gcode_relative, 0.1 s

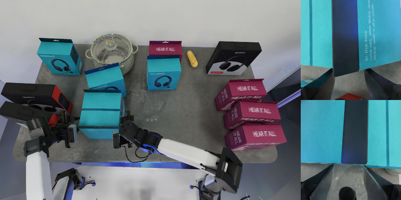R 249 104 166, 55 51 -66, 75 4 66, 41. L 246 297 166, 62 -39 -68, -75 -2 -67, 40. Camera -9 -2 945, 44 -2 -90, 3 -100 4

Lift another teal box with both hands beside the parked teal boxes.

T1 G91 G1 X5.8 Y-17.1 Z-1.6 A-1.1 B-0.4 C-0.9 S39.9
T2 G91 G1 X-7.8 Y7.2 Z7.6 A0.6 B0.2 C0.5 S39.9
